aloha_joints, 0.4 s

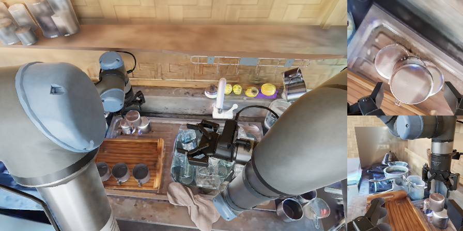R joints -52 -127 -138 75 127 -7, 393 39 286, 26 96 -15, 97 -26 0, 87. L joints -78 -116 -109 -43 90 -24, 588 284 127, 4 1 -100, 57 -82 2, 79. Camera 70 1 870, 57 10 -82, 11 -99 -5
[-1.370, -2.020, -1.902, -0.747, 1.573, -0.417, 0.90, -0.908, -2.224, -2.411, 1.303, 2.212, -0.130, 0.99]

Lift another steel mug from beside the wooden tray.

[-1.369, -2.031, -1.911, -0.724, 1.572, -0.416, 0.90, -0.908, -2.224, -2.411, 1.303, 2.212, -0.130, 1.00]
